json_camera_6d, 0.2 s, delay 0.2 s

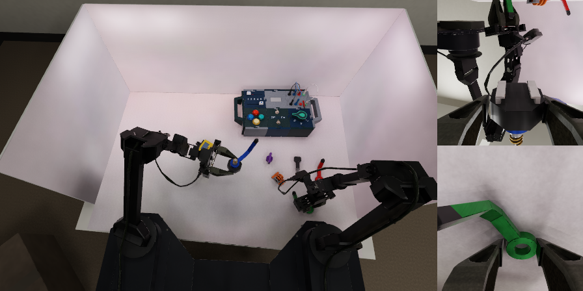R 366 253 879, 10 60 79, 94 -32 13, 33. L 55 74 824, 95 29 -13, 32 -86 40, 51. Camera 922, -1 -42 -91
{"right": {"position": [0.366, 0.253, 0.879], "rotation": [-0.327, -0.735, 0.594, 0.940, -0.318, 0.125], "gripper": 0.033}, "left": {"position": [0.055, 0.074, 0.824], "rotation": [-0.003, 0.422, 0.907, 0.322, -0.858, 0.400], "gripper": 0.051}}

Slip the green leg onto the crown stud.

{"right": {"position": [0.364, 0.238, 0.858], "rotation": [-0.331, -0.749, 0.574, 0.938, -0.325, 0.117], "gripper": 0.022}, "left": {"position": [0.056, 0.074, 0.824], "rotation": [-0.003, 0.422, 0.907, 0.322, -0.858, 0.400], "gripper": 0.040}}
